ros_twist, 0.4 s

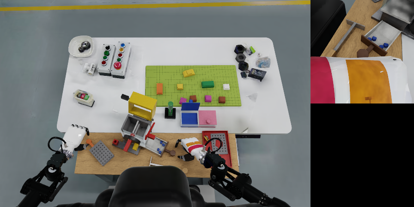R 294 -111 39, -16 79 -60, 97 25 7, 40, tips -71 108 182, -80 175 201, -69 120 145, -87 120 134, -108 124 127. L 343 322 47, 8 -41 -91, 100 -1 9, 40, tips -1 137 172, 4 200 183, 17 144 132, 32 153 122, 53 161 116. Camera 19 -29 1207, 41 2 -91, 2 -100 -2

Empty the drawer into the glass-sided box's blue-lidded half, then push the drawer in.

right_twist: {linear: {x: -0.003, y: 0.018, z: -0.015}, angular: {x: 0.00, y: 0.00, z: 0.00}}
right_gripper: {position: 0.046}
right_thumb: {thumb_x: 0.000, thumb_y: 0.000, thumb_z: 0.000}
right_index: {index_x: 0.000, index_y: 0.000, index_z: 0.000}
right_middle: {middle_x: 0.000, middle_y: 0.000, middle_z: 0.000}
right_ring: {ring_x: 0.000, ring_y: 0.000, ring_z: 0.000}
right_little: {little_x: 0.000, little_y: 0.000, little_z: 0.000}
left_twist: {linear: {x: 0.000, y: 0.000, z: 0.000}, angular: {x: 0.00, y: 0.00, z: 0.00}}
left_gripper: {position: 0.045}
left_thumb: {thumb_x: 0.000, thumb_y: 0.000, thumb_z: 0.000}
left_index: {index_x: 0.000, index_y: 0.000, index_z: 0.000}
left_middle: {middle_x: 0.000, middle_y: 0.000, middle_z: 0.000}
left_ring: {ring_x: 0.000, ring_y: 0.000, ring_z: 0.000}
left_little: {little_x: 0.000, little_y: 0.000, little_z: 0.000}
